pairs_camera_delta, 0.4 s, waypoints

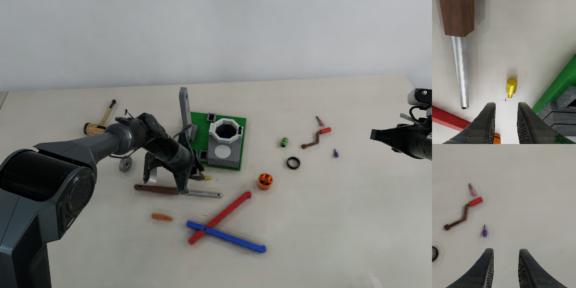R 387 -16 606, 10 -13 99, 99 15 -8, 23. L -45 76 756, 49 47 73, -5 -82 56, 21. Camera 714, 0 -56 -83

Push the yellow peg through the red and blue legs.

R: position x=+0 y=+0 z=+1 rotation rx=-0.2 ry=-0.2 rz=-0.1 grip=+1 | L: position x=-2 y=-4 z=+5 rotation rx=+0.6 ry=+0.0 rz=-1.0 grip=-1
